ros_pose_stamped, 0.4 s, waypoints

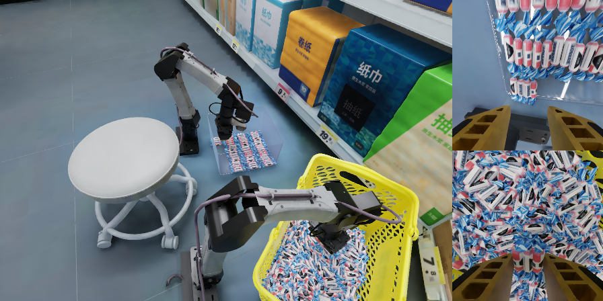R 366 -295 136, 20 0 -98, 34 -94 7, 30. L 146 257 73, -13 13 -98, 4 -99 -14, 39. Camera 38 -500 821, 11 65 -75, 99 -17 0
right_pose: {position: {x: 0.3655, y: -0.2948, z: 0.1357}, orientation: {x: 0.979, y: 0.178, z: 0.101, w: 0.017}}
right_gripper: {position: 0.0295}
left_pose: {position: {x: 0.1456, y: 0.2566, z: 0.0733}, orientation: {x: -0.995, y: -0.023, z: 0.065, w: 0.066}}
left_gripper: {position: 0.0387}

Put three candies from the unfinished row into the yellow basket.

right_pose: {position: {x: 0.3583, y: -0.3017, z: 0.0897}, orientation: {x: 0.981, y: 0.180, z: 0.072, w: 0.011}}
right_gripper: {position: 0.0430}
left_pose: {position: {x: 0.1321, y: 0.2609, z: 0.0413}, orientation: {x: -0.992, y: -0.027, z: 0.096, w: 0.071}}
left_gripper: {position: 0.0371}
